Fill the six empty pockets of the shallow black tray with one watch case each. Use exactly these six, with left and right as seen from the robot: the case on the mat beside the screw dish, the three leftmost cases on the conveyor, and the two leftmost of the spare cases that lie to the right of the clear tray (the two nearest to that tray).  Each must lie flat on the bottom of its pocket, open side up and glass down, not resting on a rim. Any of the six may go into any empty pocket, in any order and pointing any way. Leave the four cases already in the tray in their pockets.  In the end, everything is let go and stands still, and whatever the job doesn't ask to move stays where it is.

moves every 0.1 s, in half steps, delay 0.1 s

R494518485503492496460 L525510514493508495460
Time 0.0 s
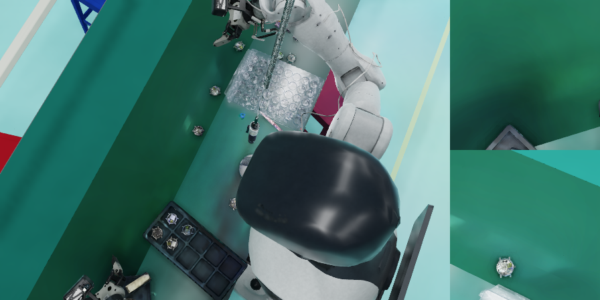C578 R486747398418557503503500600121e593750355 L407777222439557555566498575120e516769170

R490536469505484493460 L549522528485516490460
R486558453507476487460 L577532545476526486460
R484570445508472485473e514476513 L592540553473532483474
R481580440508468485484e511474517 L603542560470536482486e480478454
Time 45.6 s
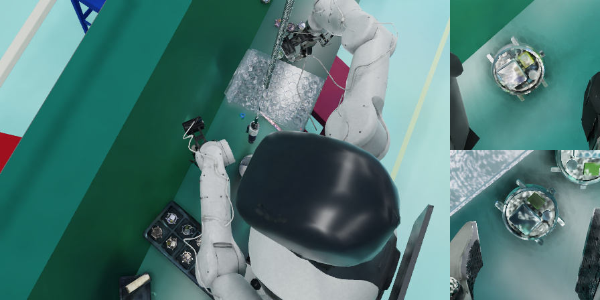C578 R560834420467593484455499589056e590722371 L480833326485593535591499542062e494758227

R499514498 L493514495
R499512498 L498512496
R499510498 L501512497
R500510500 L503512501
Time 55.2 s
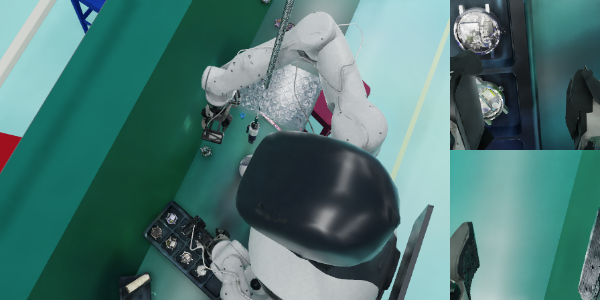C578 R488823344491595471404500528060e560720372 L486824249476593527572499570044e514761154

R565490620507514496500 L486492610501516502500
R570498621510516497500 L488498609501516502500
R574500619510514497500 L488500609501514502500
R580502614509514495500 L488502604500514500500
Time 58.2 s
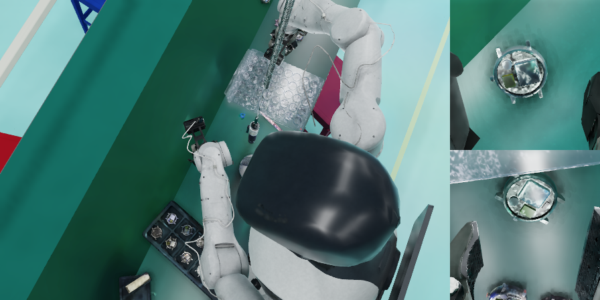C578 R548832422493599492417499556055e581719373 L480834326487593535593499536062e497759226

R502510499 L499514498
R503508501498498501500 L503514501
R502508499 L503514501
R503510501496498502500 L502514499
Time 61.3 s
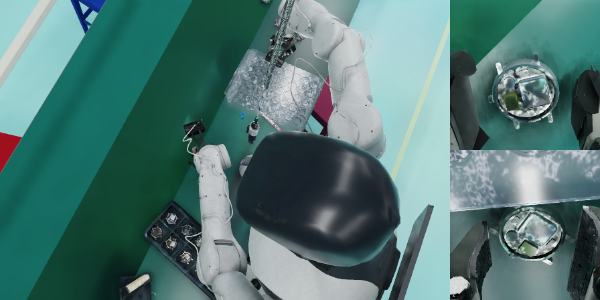C578 R547841421490599487415499552045e572728371 L480842325487593535593499536043e495757228

R503500501500498500481 L500500500500500500491
R503500501499500498481 L500500500500500500491
L500500500500500500491
R504498503 L500474500
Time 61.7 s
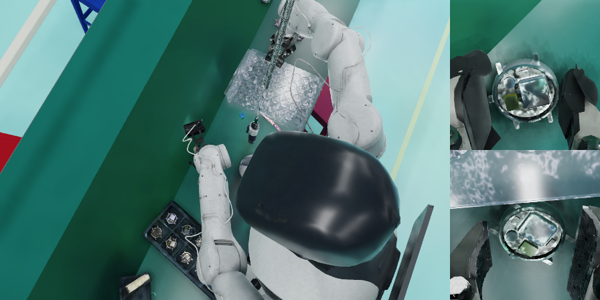C578 R547840422491599487415499552045e571728371 L480842325487593535593499536035e495758228

R506494506502500499490 L500450500
R506492511505500497490 L501446493502498499490
R505490513505500497490 L500454479
R502486512 L503460455500494500490
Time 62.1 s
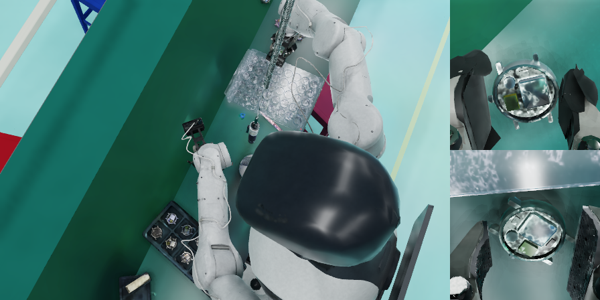C578 R549840423492599489414499552045e572727372 L480833324487593535593499537035e492758224

R503482510 L508462439500492500490
R502472504498500501490 L514470424502492499490
R498464501495500503490 L512478416502490499490
R483456486494500506490 L513488411499490498490
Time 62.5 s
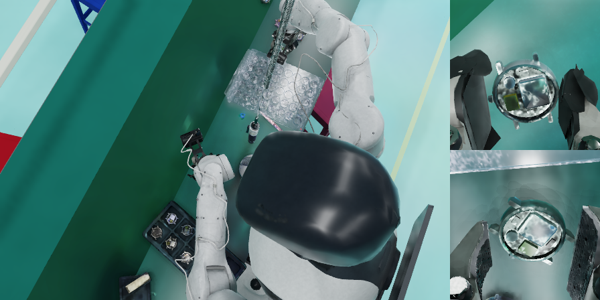C578 R549836424493599488414500551045e574723372 L480826311484593534590499544035e488762211

R471454472 L513490411499490498490
R445454448496498505490 L513496411500490500490
R422456431494496506490 L514500408500492500490
R406466419495496507490 L516504407499492498490e499496414
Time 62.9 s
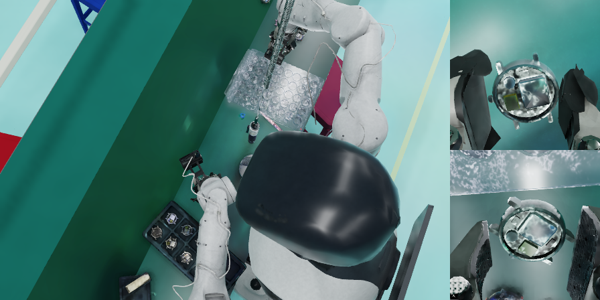C578 R544828416492599485414501551045e581716373 L481824293482593533586499550035e487764194

R406476414495496507490 L514504408499490498490e502492415
R409486408492494507490 L512504409499490498490
R411490407493496504490 L512504409499490498490
R413496406493496504490 L511504410500490500490
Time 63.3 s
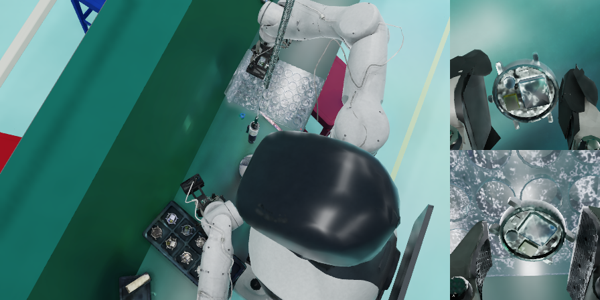C578 R526824399490598482413500549045e583714373 L483824275480593531582499557035e488762176

R413498402494494506490 L511504410500490500490
R422502401495494503490 L511504407499490498490e544480413
R423502396493494504490 L511504407499490498490e551476413
R427502394493494504490 L514506408499490498490
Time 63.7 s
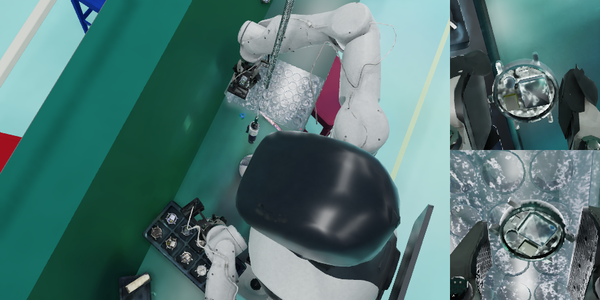C578 R510824380488597478412500547045e578715374 L484825257477593530578499562035e494758159

R433502393493494504490 L513506407499490498490
R436504389493494504490 L513508407499488498490
R438504390494494501490 L512508405499488498490e547448427
R439506387494494501490 L513510407497490499490e548444433
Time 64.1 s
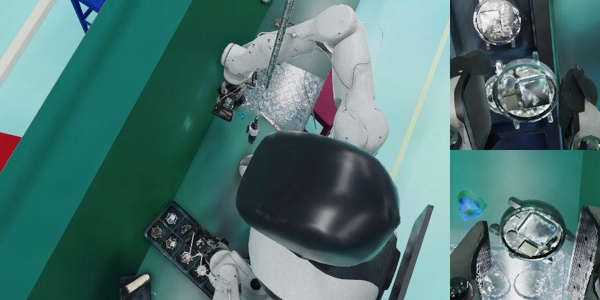C578 R497824359486595474411500545045e569717374 L485825239475592529573498568035e500749144

R439508387493494504490 L515514406497490499490
R446514391493494504490 L512516409499490498490
R450516395495494503490 L511518410497490499490
R458518414495496503490e453536480 L510520426497492499490
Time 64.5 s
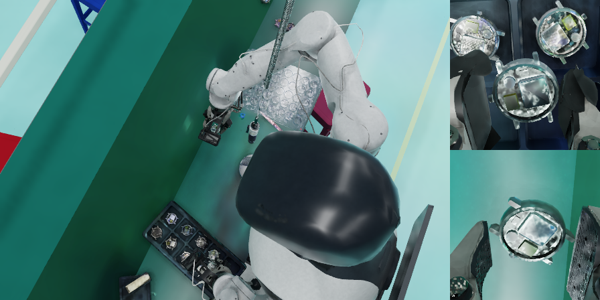C578 R485826337485594470409499542045e557721372 L487828221473592527568498574035e506737132

R463520427494496501490e462538480 L511522440496494497490e522464477
R473520453 L506518456e522478486
R477514467 L505514468499496498490
R487508489 L504508482
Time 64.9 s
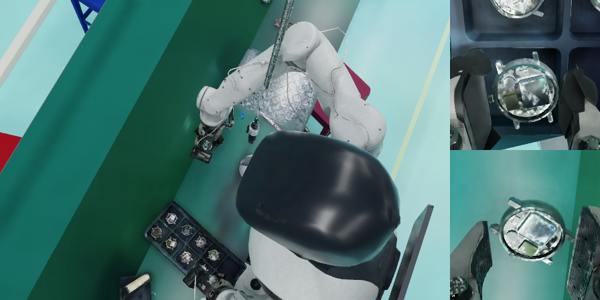C578 R479829325485593467408500539045e550726368 L488831212472593525565499576035e509730128

R493504495 L504506491
R497502499 L504502498
hold
hold
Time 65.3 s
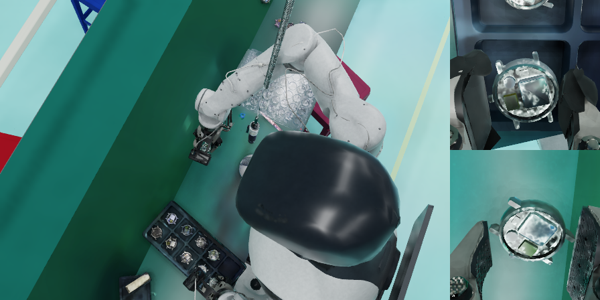C578 R478831324485593467408500540045e548727367 L488832210472593525564498577035e509729127

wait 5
R498504501 L499506498
R498508501 L499512498
R500512500 L499514498
R501512502 L500512500
R503514501 L497512499
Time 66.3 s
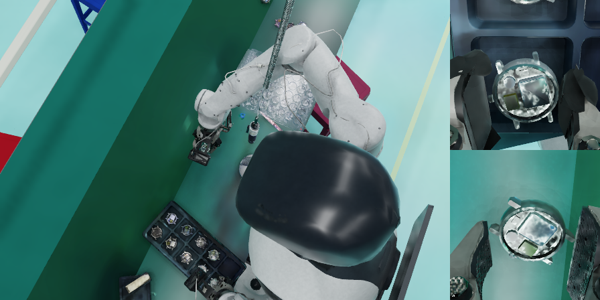C578 R477832323485593466408500540045e548728367 L489834209473593525564498577035e510730128

R503514501 L497512499
R503514501 L497512499
R503514501 L498512501e515512503
R503514501 L498512501e515512503
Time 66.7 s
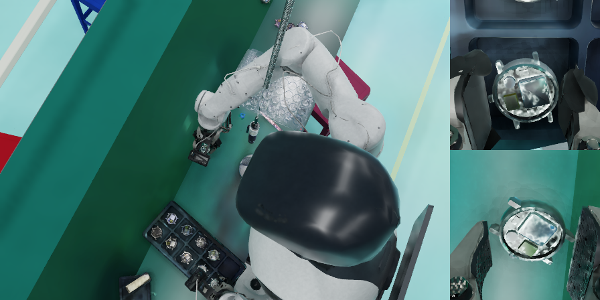C578 R477834323485593466408500540045e547729366 L489836209473593525564498577035e511731128

R503514501 L501514497
R504514503 L498514496
R504514503 L499512498
R503516501 L498512501
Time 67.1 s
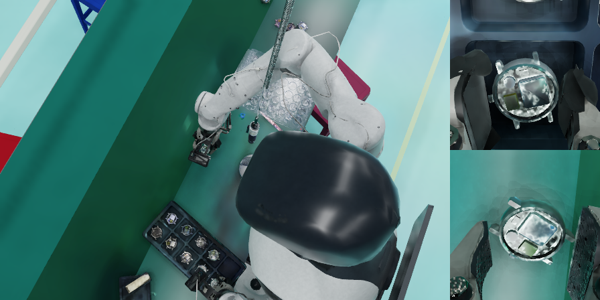C578 R477836323485593466408500540045e546730365 L489839208473593525564498577035e514733129

R503514501 L498512501
R504510500 L496508502
R504506503 L496502502
R500500500 L500500500
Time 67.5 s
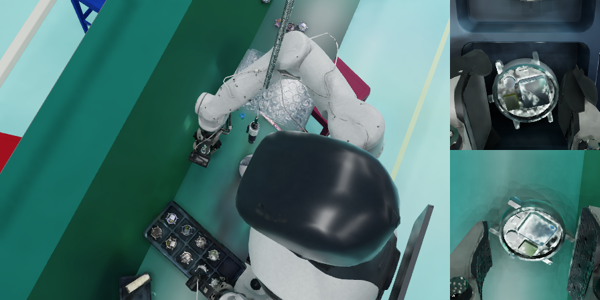C578 R477838323485593466408500540045e546731365 L489841208473593525564498577035e514734129

hold
hold
hold
hold
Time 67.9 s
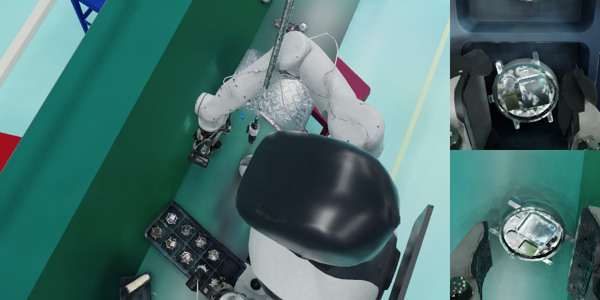C578 R477838323485593466408500540045e546731365 L489841208473593525564498577035e514734129

R503502501
R505506502
R505504502
R504504503
R504504503
R504504503
R504504503
R504502503
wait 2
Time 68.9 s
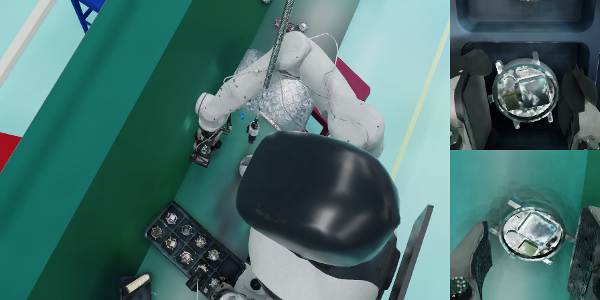C578 R477839323485593466408500540045e546731365 L489841208473593525564498577035e514734129

hold
hold
R500500500498500501516 L500500500499500498514
R500500500498500501516 L500500500499500498507
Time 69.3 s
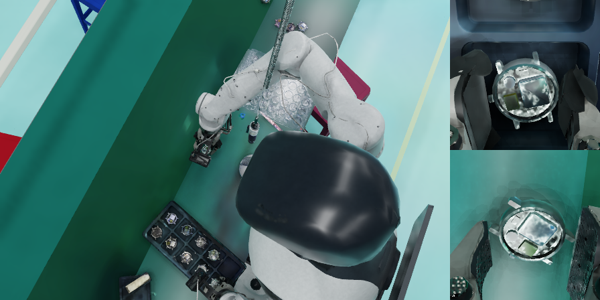C578 R477839324485593466408500540046e546731365 L489841208473593525564498577036e514734129

R500500500500500500513
hold
hold
hold
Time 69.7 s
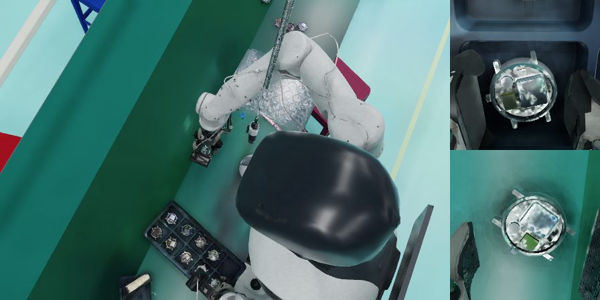C578 R477839324485593466408500540060e546731365 L489841208473593525564498577042e514734129

hold
R500474500 L500474500
R500450500 L500450500
R496438505499506503500 L499442519500504500500
R496440509499510503500 L500444538500506500500
R502432520499516503500 L492446575503508501500
